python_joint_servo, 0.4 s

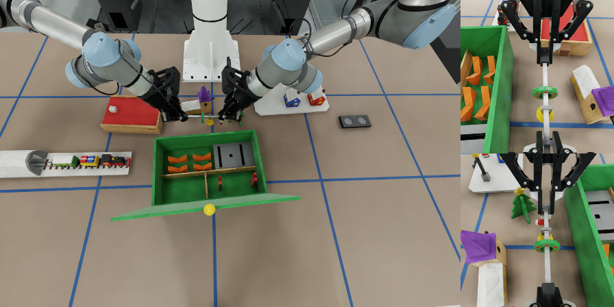R joints 31 -68 100 -51 118 -10, 379 -108 101, 0 47 -88, 100 -1 0, 17. L joints -29 -121 -93 -134 -118 6, 380 32 105, -1 -55 -84, -100 1 1, 16. Camera 804 7 707, -41 7 -91, 6 100 5
right.servo_j([0.542, -1.193, 1.746, -0.898, 2.065, -0.167])
right.gripper.move(0.017)
left.servo_j([-0.504, -2.110, -1.617, -2.338, -2.060, 0.109])
left.gripper.move(0.016)

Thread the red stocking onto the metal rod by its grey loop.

right.gripper.move(0.000)
left.servo_j([-0.499, -2.125, -1.608, -2.333, -2.055, 0.108])
left.gripper.move(0.000)
